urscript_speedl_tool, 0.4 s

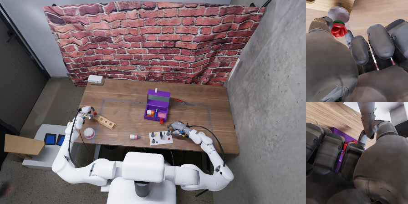R 159 1379 629, -44 90 -2, 22 8 -97, 12, tips -56 -153 231, -54 -173 231, -28 -144 134, -8 -148 132, 10 -153 129. L -491 1355 779, 23 97 12, -46 0 89, 27, tips -67 148 218, -67 185 219, -32 146 135, -10 144 129, 6 152 117. Camera 1440, 2 83 56, 100 -2 0

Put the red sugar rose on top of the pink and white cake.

speedl(in_tool([0.000, 0.000, 0.000, 0.00, 0.00, 0.00]), a=5) # right
rq_move(176) # right
set_thumb([0.000, 0.000, 0.000]) # right
set_index([0.000, 0.000, 0.000]) # right
set_middle([0.000, 0.000, 0.000]) # right
set_ring([0.000, 0.000, 0.000]) # right
set_little([0.000, 0.000, 0.000]) # right
speedl(in_tool([0.001, -0.006, -0.013, 0.00, 0.00, 0.00]), a=5) # left
rq_move(185) # left
set_thumb([0.000, 0.000, 0.000]) # left
set_index([0.000, 0.000, 0.000]) # left
set_middle([0.000, 0.000, 0.000]) # left
set_ring([0.000, 0.000, 0.000]) # left
set_little([0.000, 0.000, 0.000]) # left
